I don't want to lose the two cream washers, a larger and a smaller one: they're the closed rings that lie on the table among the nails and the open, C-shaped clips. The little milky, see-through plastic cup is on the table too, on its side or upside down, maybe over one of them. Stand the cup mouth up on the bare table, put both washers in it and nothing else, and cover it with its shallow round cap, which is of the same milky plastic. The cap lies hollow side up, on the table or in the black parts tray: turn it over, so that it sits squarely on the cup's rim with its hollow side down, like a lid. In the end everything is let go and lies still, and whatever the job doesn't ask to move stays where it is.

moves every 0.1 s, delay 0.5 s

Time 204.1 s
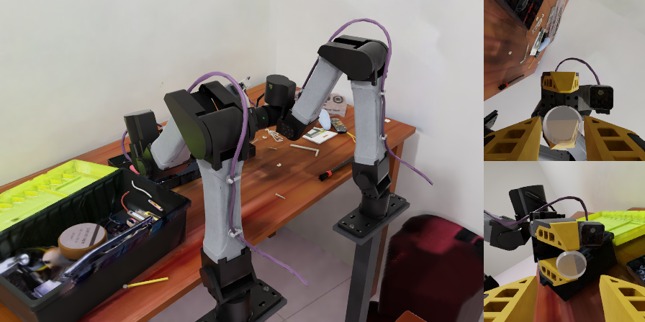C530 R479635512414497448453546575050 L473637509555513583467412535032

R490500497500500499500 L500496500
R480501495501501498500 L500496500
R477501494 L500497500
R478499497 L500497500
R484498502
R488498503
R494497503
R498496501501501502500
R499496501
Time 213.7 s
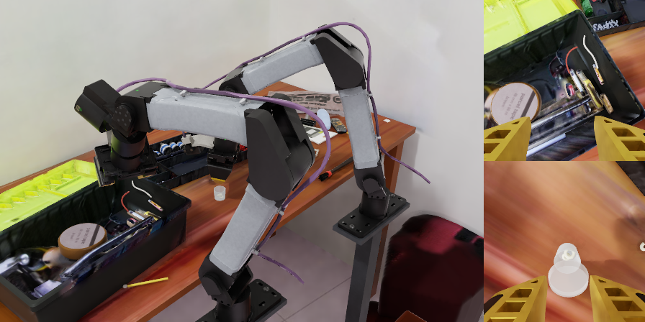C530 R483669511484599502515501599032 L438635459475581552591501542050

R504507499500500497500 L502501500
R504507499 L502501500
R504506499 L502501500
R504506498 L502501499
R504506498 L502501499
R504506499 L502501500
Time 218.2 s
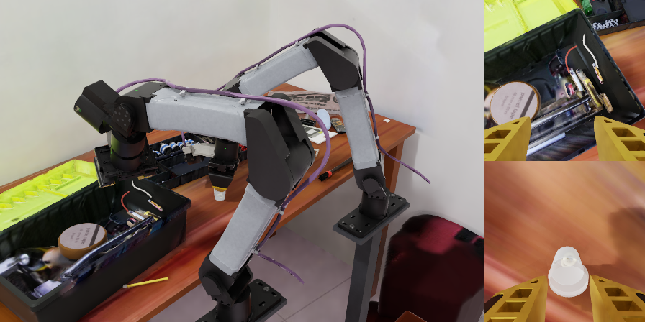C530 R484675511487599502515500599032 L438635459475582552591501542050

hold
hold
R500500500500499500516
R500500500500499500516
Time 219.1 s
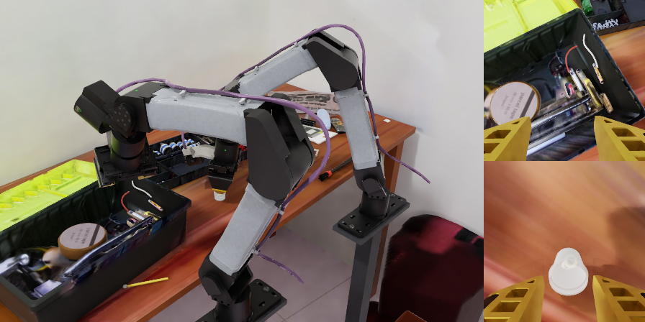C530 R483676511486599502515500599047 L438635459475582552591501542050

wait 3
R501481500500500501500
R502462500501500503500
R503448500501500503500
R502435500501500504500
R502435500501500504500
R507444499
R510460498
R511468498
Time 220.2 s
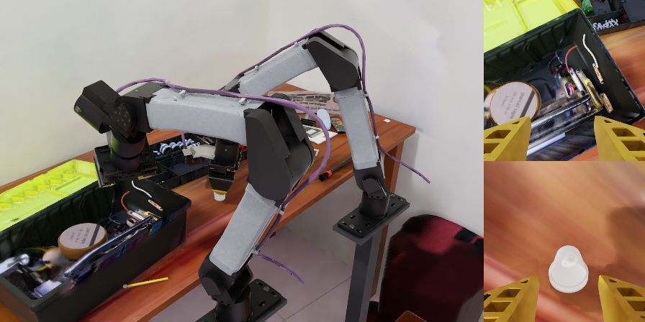C530 R484673511488599502515500599047 L438635459475582552591501542050

R505487499500500499500
R499502500500500499500
R497502501
R498502501
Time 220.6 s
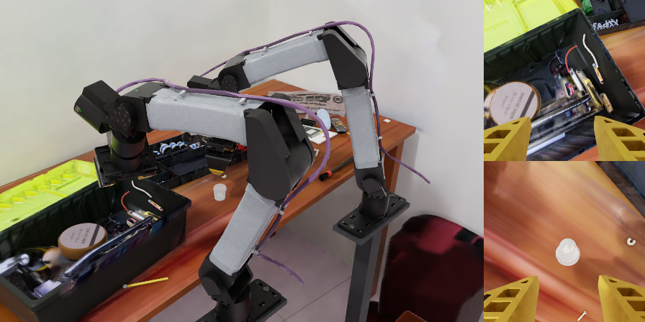C530 R483660511485599502515500599047 L438635459475582552591501542050

hold
R499498500
R499498500
R499498500
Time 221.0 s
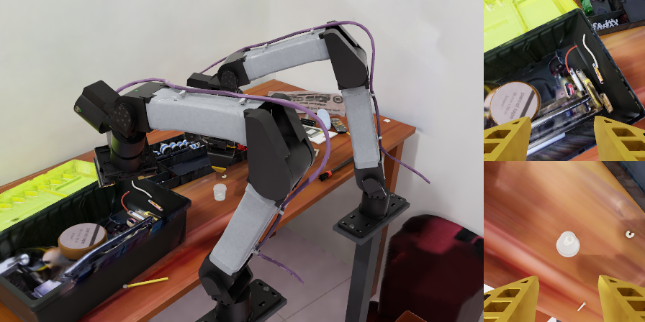C530 R484660511487599502515500599047 L438635459475582552591501542050

R499498500
R499498500
R499498500
R499498500
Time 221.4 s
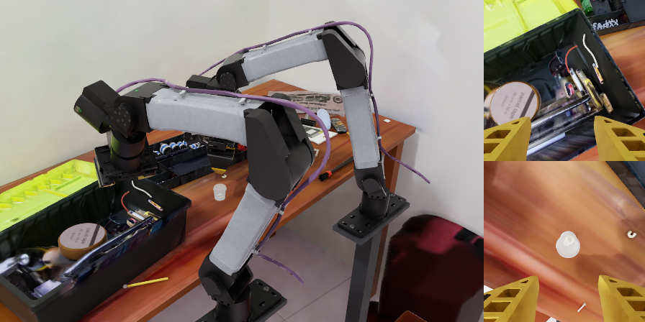C530 R484660511487599502515500599047 L438635459475582552591501542050

R499498501
R499498501
R499498501
R499498501
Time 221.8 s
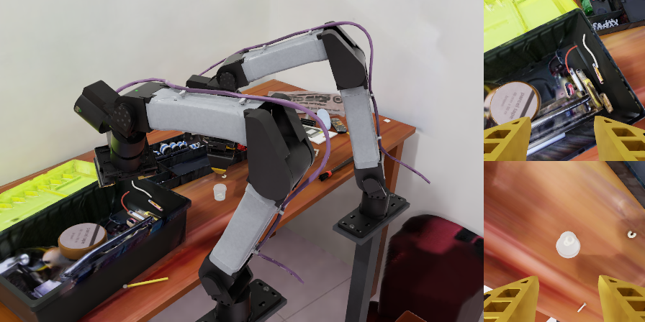C530 R484660511487599502515500599047 L438635459475582552591501542050

R499498501
R499498501
R499498501
R499498501
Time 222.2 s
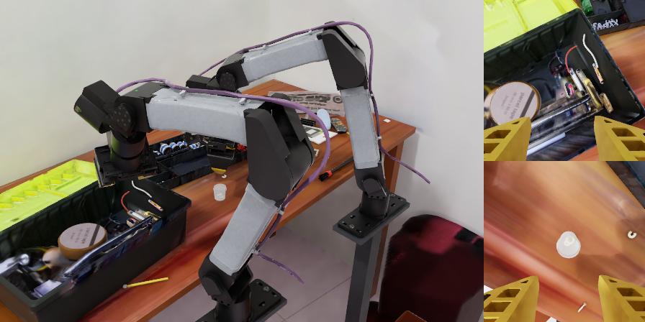C530 R484660511487599502515500599047 L438635459475582552591501542050

R499498501
R499498500
R499498500
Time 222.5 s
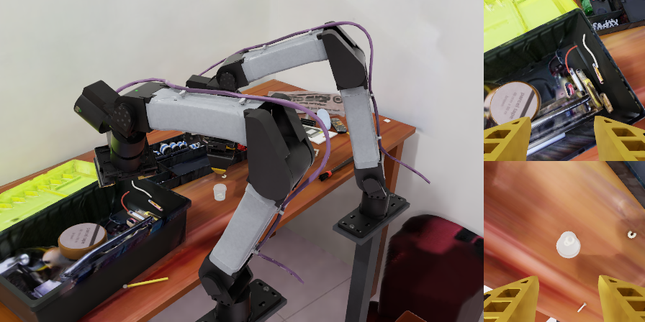C530 R484660511487599502515500599047 L438635459475582552591501542050

R499498501
R499498501
done
